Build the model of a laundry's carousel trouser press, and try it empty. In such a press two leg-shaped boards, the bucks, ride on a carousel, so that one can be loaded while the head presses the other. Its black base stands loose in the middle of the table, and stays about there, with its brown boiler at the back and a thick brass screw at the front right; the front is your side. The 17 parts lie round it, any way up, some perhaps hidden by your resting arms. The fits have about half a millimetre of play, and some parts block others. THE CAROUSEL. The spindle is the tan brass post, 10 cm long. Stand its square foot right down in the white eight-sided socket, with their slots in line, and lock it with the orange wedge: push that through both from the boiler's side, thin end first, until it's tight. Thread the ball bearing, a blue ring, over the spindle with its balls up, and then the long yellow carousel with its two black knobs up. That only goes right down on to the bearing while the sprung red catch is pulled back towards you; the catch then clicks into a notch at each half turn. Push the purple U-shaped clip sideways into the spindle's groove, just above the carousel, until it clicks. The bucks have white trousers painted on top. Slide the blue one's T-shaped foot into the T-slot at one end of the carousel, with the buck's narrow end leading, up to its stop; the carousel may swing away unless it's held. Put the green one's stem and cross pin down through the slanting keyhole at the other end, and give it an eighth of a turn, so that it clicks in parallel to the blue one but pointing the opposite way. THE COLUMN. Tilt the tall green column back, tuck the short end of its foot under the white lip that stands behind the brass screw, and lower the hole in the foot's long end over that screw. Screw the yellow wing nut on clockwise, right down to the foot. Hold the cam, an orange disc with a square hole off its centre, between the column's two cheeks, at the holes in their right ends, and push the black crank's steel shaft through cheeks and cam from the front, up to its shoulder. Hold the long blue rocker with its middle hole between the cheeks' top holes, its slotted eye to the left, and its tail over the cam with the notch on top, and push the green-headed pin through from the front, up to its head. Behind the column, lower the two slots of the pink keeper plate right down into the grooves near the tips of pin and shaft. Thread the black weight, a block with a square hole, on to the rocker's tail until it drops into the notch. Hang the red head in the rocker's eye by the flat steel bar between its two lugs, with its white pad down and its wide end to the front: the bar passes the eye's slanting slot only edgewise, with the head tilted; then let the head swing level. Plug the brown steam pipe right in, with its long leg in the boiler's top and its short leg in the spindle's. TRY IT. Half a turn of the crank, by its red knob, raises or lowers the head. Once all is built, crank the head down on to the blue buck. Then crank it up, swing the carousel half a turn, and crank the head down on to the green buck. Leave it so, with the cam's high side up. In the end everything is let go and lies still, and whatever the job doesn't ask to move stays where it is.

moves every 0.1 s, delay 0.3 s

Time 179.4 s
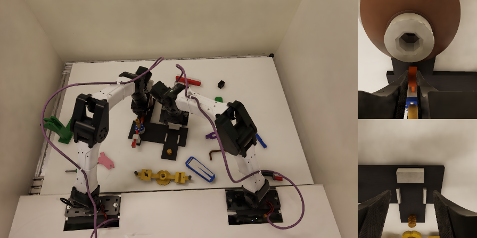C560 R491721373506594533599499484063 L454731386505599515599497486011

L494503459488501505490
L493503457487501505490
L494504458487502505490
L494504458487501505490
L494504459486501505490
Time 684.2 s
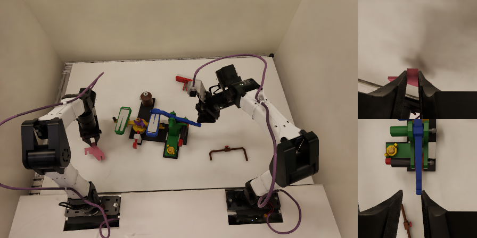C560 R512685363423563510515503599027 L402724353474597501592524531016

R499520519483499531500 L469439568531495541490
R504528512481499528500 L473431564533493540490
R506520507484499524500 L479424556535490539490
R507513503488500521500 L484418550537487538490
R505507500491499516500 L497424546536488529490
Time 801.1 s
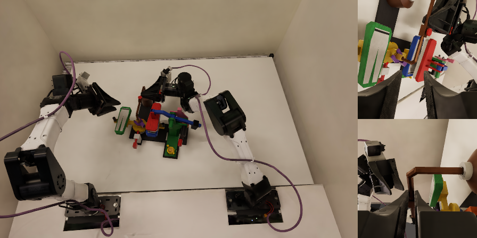C560 R454701399401499513500600502008 L435688375561558555557421520033

R500514498497501498493
R500512497497502499493
R499512497497500497493
R499512498497498495493
R500512499496499496493
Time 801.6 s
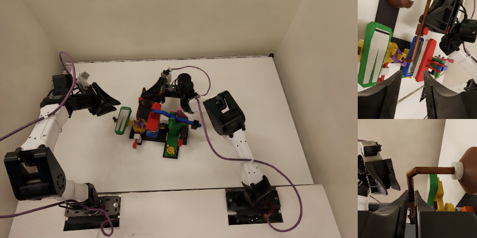C560 R454703399401500513500600502008 L435688375561558555557421520033

R500510499496500498493
R501508499496500499493
R501508499496500498493
R501508499496500498493
R501508499496500498493
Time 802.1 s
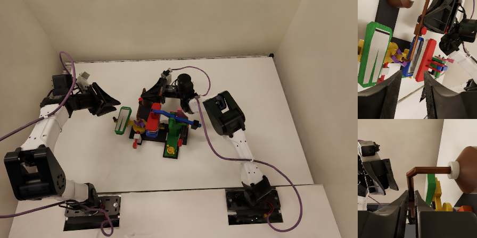C560 R454704399401501514501600502008 L435688375561558555557421520033

R500507499496500498493
R501507499496500499493
R501507499496500499493
R501507499496500499493
R501507499497500499493
R500507499497500499493
R500507499497500499493
R500507499497500499493
R500506499
R500506499
R500503499499500499516
R500501499500500500516
R505501499500500500515
R508494499
R515493498504500501500
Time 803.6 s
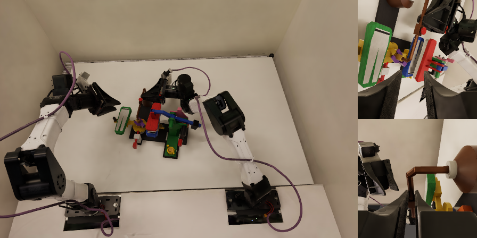C560 R455706399401503514502600498022 L435688375561558555557421520033

R519493498503499500500
R521493498503499500500
R518491500504499500500
R511475501510499503500
R505468499513498504500
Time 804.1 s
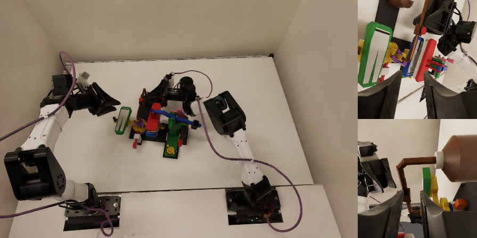C560 R460711397401505514504600492024 L435688375561558555557421520033

R505466497513498505500
R506463499514499505500
R507460501515499505500
R506456503516499506500
R503452503517499507500
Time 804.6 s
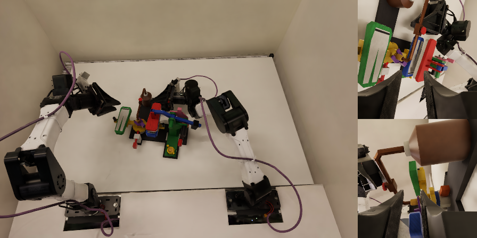C560 R464716396401509514507599486024 L435688375561558555557421520033

R500451503518499507500
R499450502518499507500
R498450503518499507500
R498450503518499507500
R497450503518499507500
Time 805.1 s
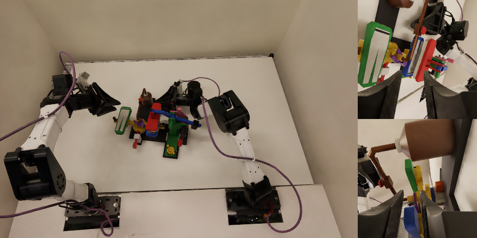C560 R466718396401510514508599485024 L435688375561558555557421520033

R498453503517499506500
R498462503514500505500
R498478503509500503500
R498493503503500501500
R498503503
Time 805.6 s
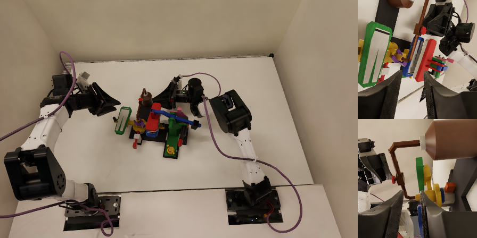C560 R466707397401503514503600497024 L435688375561558555557421520033

R498504502
R499506502
R499508501497500499500
R499508501497500499500
R500508500497500499500
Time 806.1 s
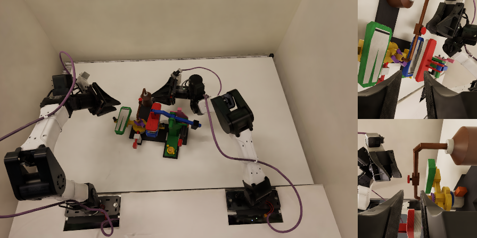C560 R466703397401500513501600503024 L435688375561558555557421520033

R500509500497500499500
R500509500497500499500
R500508500
R500507500
R500503500
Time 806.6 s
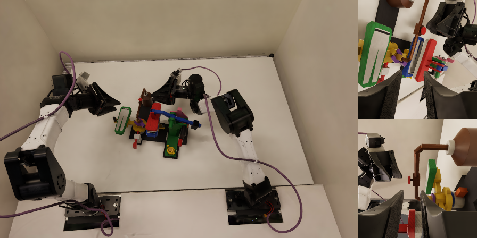C560 R466703397401500513501600503024 L435688375561558555557421520033

hold
hold
hold
R503493500498500499512
R507488500497499498512
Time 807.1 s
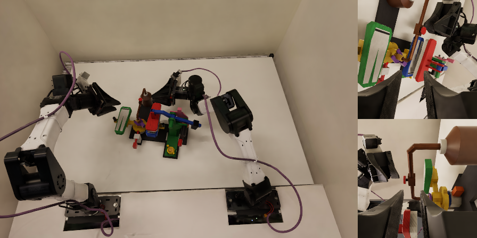C560 R466705397401502513502600501024 L435688375561558555557421520033

R514483503494501494509
R521476506492504490500
R525460501496508484500
R527449493501511479500
R528446474505513472500
